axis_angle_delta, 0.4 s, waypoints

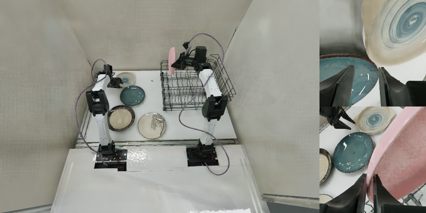R 524 -123 323, 51 83 -22, 75 -55 -35, 7. L 556 296 72, 41 -5 -91, 91 -9 42, 31. Camera -182 2 952, 51 -3 -86, -3 -100 2

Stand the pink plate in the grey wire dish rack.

right position: 0.0 -0.2 -8.3; rotation: 0.43 0.90 0.10 5.6; gripper: 0.0
left position: 1.2 0.7 -2.3; rotation: -0.03 0.06 -1.00 4.2; gripper: 3.2
